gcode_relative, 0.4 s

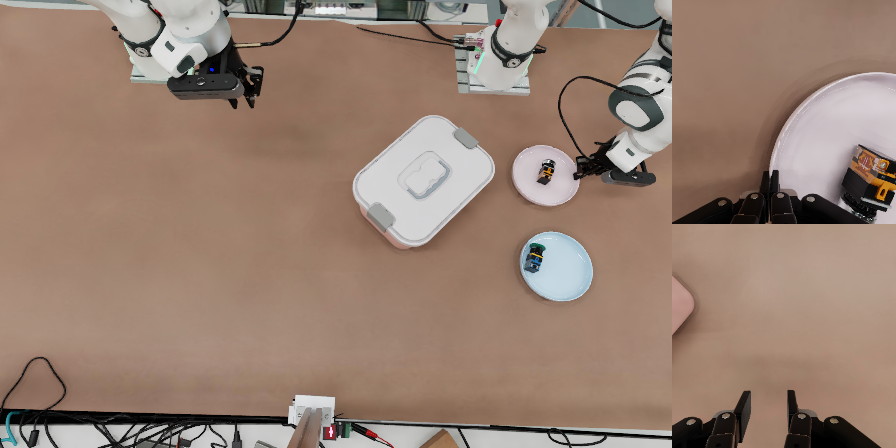R 362 -165 337, 0 13 -99, -2 -99 -13, 34. L 356 718 26, 0 -14 -99, -1 -99 14, 4. Camera 860 33 1052, -31 0 -95, -3 100 1

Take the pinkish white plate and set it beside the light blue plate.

T1 G91 G1 X0.1 Y0.2 Z0.4 A0.0 B0.0 C0.0 S33.7
T2 G91 G1 X-0.6 Y-0.4 Z0.2 A0.0 B0.0 C0.0 S0.1
